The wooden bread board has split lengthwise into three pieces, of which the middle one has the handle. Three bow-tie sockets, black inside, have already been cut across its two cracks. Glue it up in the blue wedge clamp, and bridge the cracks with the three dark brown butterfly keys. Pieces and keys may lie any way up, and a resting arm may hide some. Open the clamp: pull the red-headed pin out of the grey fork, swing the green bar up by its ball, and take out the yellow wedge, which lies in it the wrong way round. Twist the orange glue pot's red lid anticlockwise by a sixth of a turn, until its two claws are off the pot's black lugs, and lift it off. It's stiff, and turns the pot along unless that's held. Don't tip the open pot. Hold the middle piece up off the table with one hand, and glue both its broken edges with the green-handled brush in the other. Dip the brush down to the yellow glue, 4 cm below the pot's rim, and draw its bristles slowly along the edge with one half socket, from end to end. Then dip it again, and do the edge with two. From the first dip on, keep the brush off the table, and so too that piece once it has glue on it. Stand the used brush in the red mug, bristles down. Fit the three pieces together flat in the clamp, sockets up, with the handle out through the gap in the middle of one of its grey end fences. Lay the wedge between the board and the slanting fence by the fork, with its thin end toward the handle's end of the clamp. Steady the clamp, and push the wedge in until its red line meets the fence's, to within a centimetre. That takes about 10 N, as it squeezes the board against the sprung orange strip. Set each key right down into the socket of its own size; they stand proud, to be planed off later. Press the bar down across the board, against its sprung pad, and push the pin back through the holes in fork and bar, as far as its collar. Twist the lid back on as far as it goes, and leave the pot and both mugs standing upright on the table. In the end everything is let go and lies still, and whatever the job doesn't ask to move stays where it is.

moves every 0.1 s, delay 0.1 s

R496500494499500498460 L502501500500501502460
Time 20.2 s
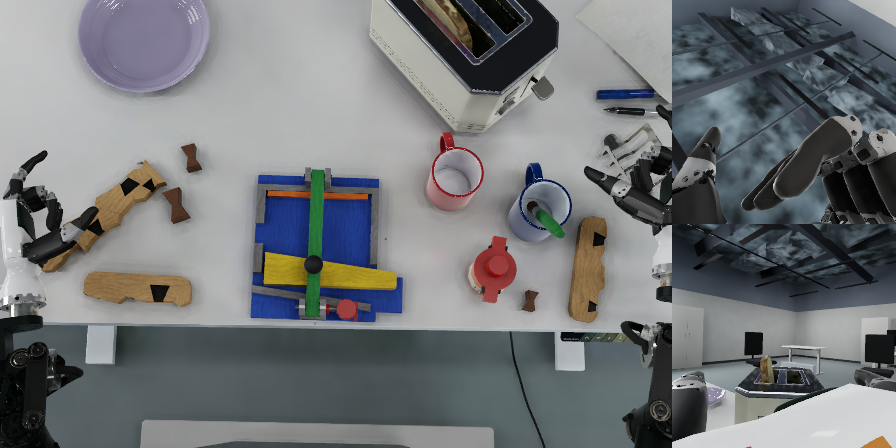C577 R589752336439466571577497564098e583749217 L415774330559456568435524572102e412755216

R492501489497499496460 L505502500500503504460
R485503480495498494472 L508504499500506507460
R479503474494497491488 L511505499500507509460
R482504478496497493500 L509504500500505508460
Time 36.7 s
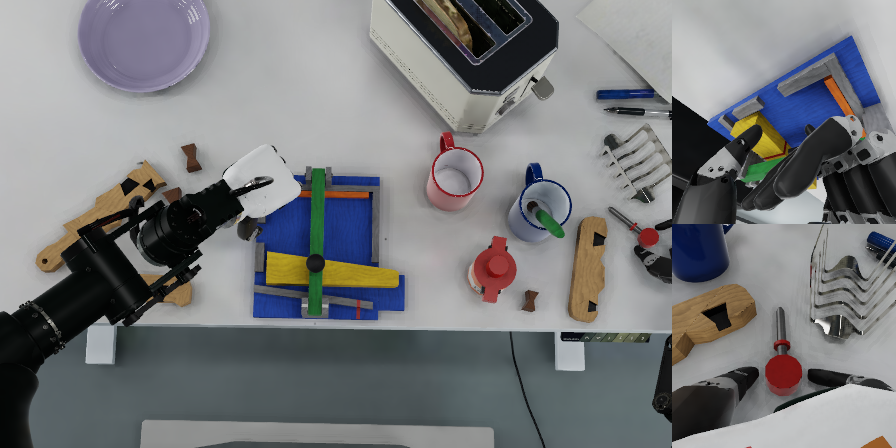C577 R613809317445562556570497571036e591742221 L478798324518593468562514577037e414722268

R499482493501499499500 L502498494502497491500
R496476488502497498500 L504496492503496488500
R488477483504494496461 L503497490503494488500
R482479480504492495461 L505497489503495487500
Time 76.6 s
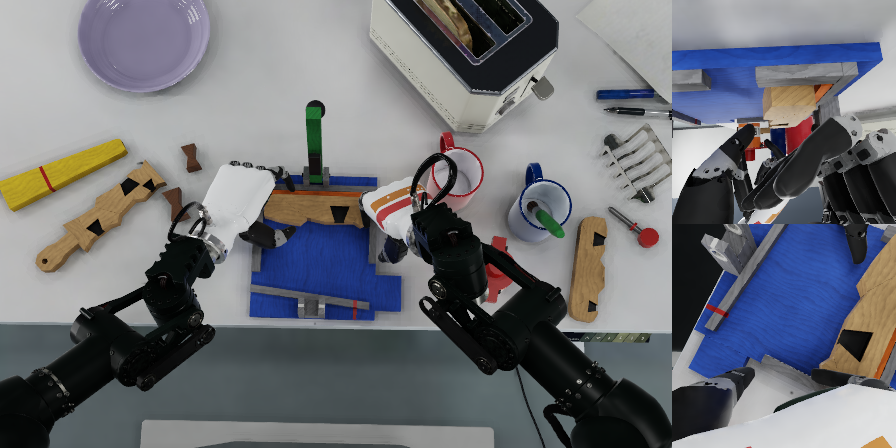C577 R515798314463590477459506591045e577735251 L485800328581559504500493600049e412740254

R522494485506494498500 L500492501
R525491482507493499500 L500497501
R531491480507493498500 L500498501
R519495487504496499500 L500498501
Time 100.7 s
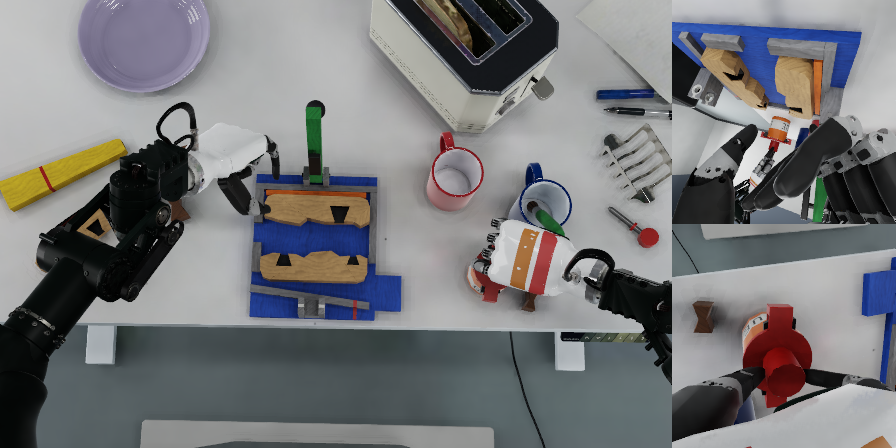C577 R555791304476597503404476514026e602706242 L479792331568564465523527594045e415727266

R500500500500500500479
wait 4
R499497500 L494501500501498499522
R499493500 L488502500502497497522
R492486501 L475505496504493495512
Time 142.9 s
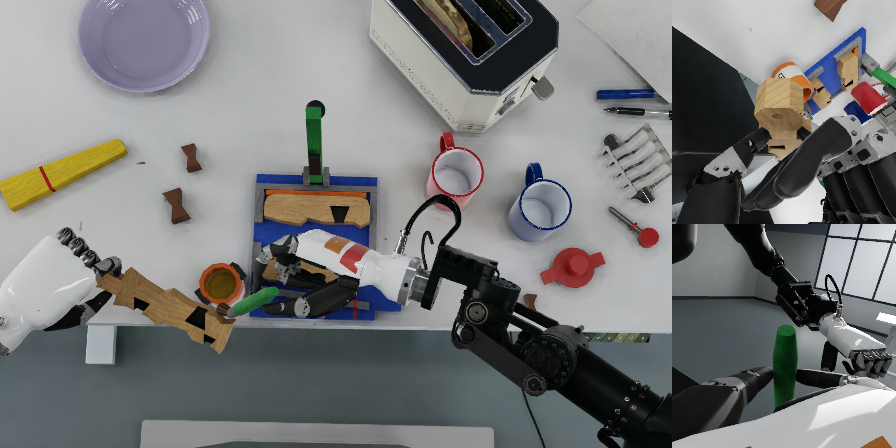C577 R480749288412498452453481586015e587729247 L430776297568573503546455577021e374724211

R507499498
R505498499
R503498500
R503498500
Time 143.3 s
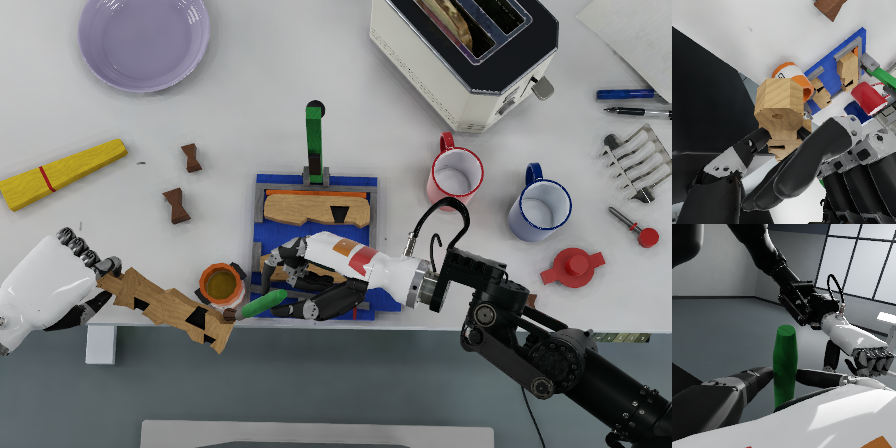C577 R482749287412498452453481586015e589729246 L430776297568573503546455577021e374724211

R502498500
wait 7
R501500499
R502500499
R505500499
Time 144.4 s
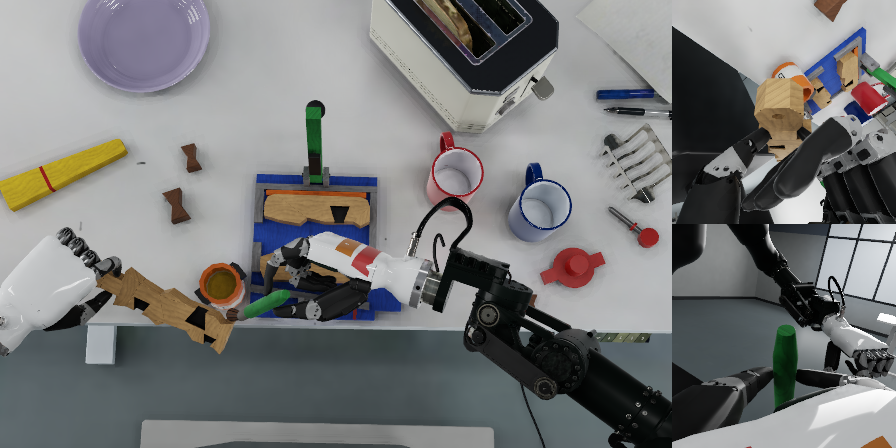C577 R483748287412498452453481586015e590728246 L430776297568573503546455577021e374724211

R507499499
R507500501
R507500503500500499490
R501504508502500495490
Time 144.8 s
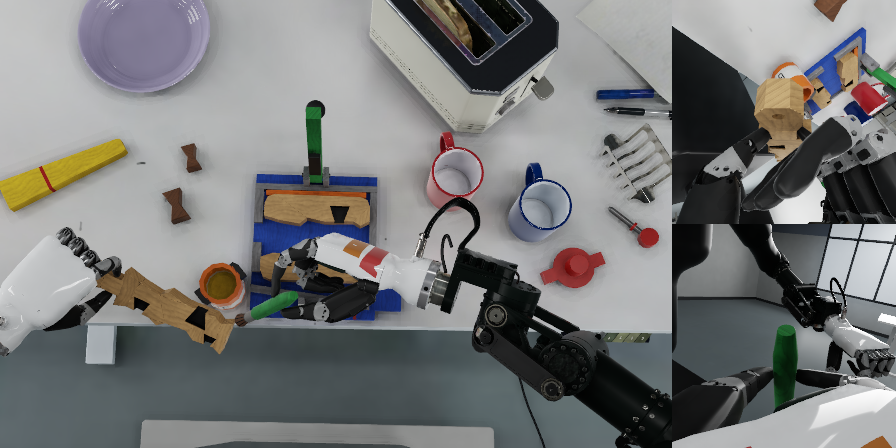C577 R485748287413498452453481586015e591728245 L430776297568573503546455577021e374724211

R493507512504500493490 Le498496503
R482512513505500491490 L496499502498499499490e497495504
R475517514506500489490 L492500503497499499490
R479512510505500493490 L493500503
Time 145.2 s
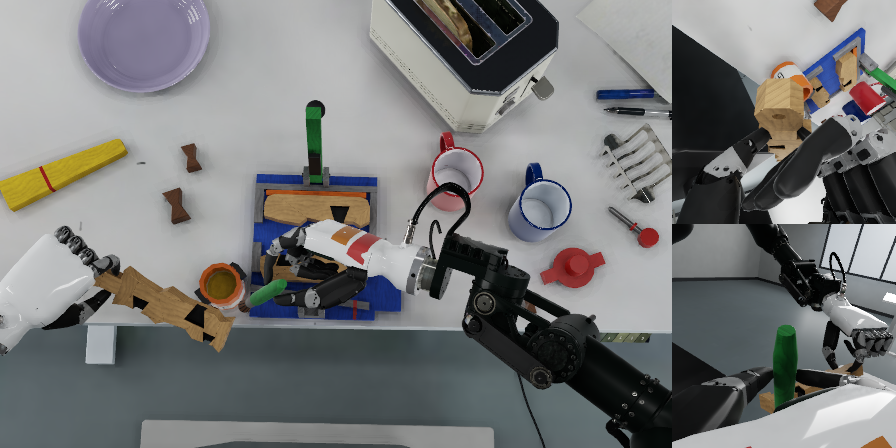C577 R481753291413511452451482585015e587727250 L430776298569573502544455578021e374723212

R479512510504500493490 L488500508496495498490
R476517512505500490490 L482500512493492496490
R479512509505500493490 L480500515491490496490
R485508506503500495490 L482501517489489495490
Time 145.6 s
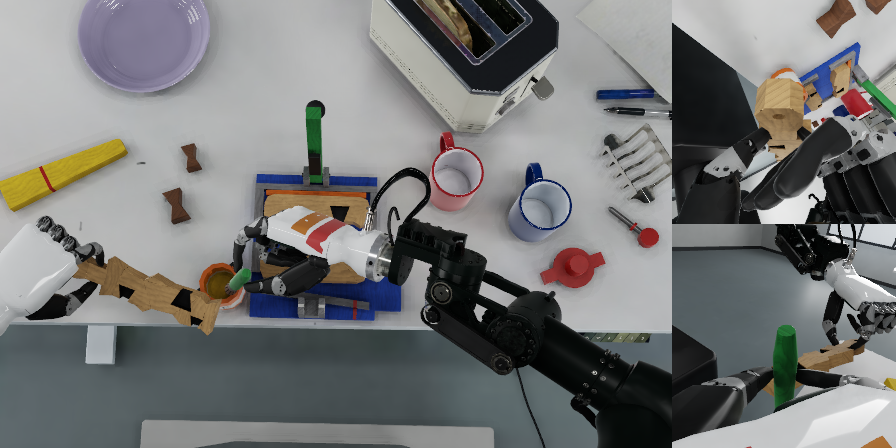C577 R472758296415524453449483584015e579727256 L424776301572570502536461585021e374723214

R493505504501500497490 L489502518489488495490
R497501501 L496503518489488496490
L507503517489489496490
L513504517489489496490
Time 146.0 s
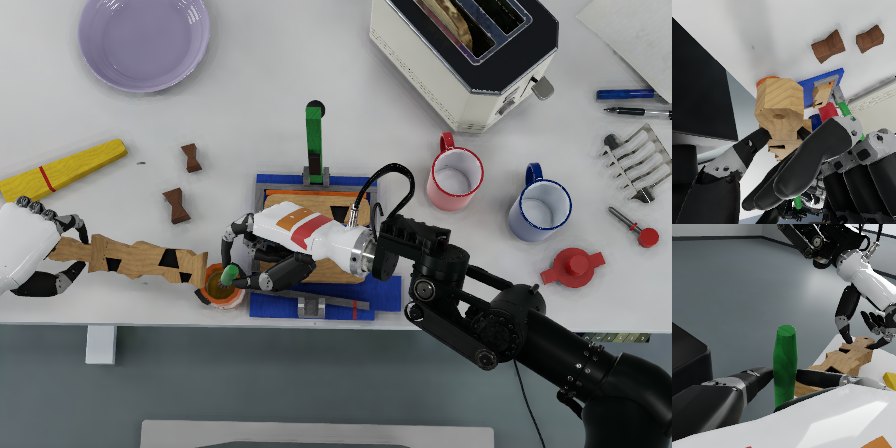C577 R469760297416528453448483584015e576727258 L420778309576565504517475595021e375724217

L522507515489489496490
L527508515489489496490
L532509514489490496490
L530509513491491497490
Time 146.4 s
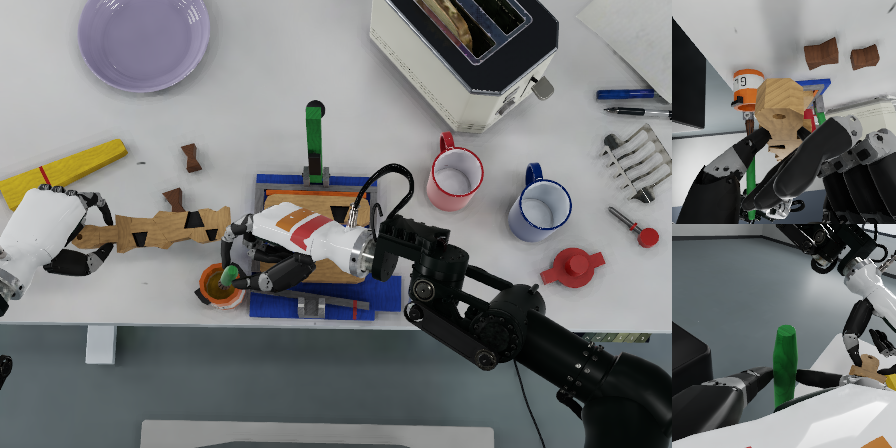C577 R469760297416528453448483584015e576727258 L429782315578562506498492600021e379730222

L525506509493494497490
L521505506495495498490
L517505506496496499490
L516505504496497498490
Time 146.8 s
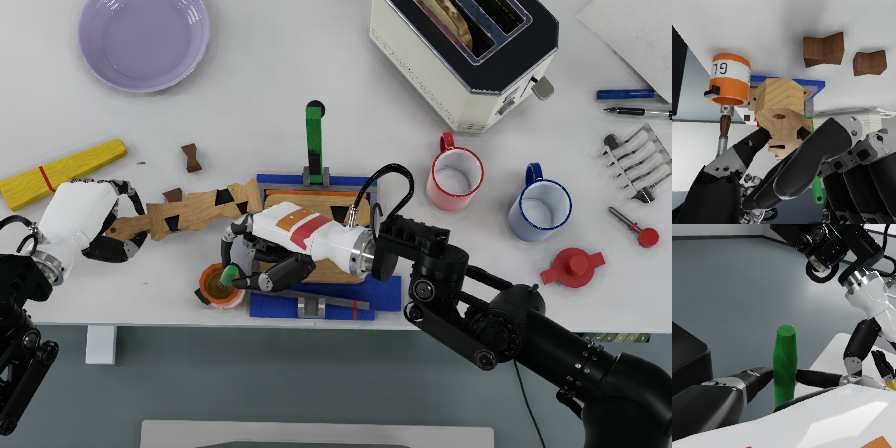C577 R469760297416528453448483584015e576727258 L438785319579561508488502599021e384736227

L511505504497497499490
L509505502497498500490
L506503501
L505502501499499499490
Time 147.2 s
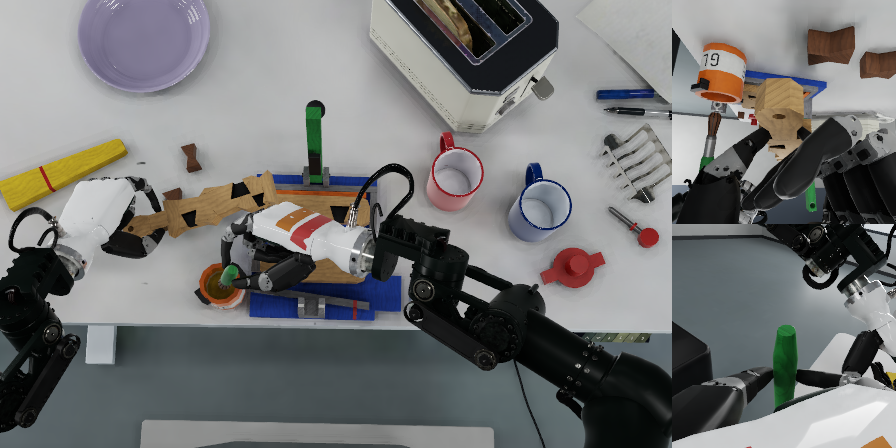C577 R469760297416528453448483584015e576727258 L443786320580560509484506599021e388739230

L505503501499498499490
L506504502498498500490
L507504502
L505502501
